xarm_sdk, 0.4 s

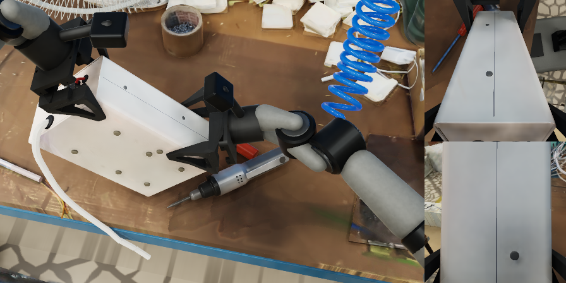R 456 123 152, 12 96 -25, 99 -14 -4, 80. L 474 221 257, -10 -48 -87, -99 14 3, 80. Camera 24 117 862, 50 -6 -86, -12 -99 0
right.set_servo_cartesian([456.3, 123.2, 152.2, -170.9, -75.6, 73.3])
right.set_gripper_position(756)
left.set_servo_cartesian([474.1, 221.3, 256.8, 177.7, -29.2, -96.8])
left.set_gripper_position(758)

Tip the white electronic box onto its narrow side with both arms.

right.set_servo_cartesian([476.3, 118.1, 178.9, -179.5, -63.9, 80.3])
right.set_gripper_position(366)
left.set_servo_cartesian([499.4, 240.3, 253.9, 179.8, -25.1, -99.3])
left.set_gripper_position(368)
